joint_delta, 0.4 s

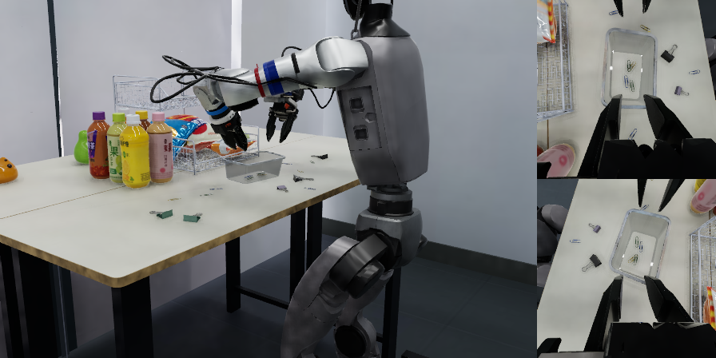R joints -63 -47 48 18 17 16 76, 299 -84 90, -8 59 -80, 99 13 -1, 31. L joints -74 45 -58 18 -23 25 -70, 313 45 87, -6 -54 -84, -99 10 1, 31. Camera -522 1077 351, 57 -78 -25, -81 -59 0

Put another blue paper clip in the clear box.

R466456543601412286604501 L460517457602568339389501
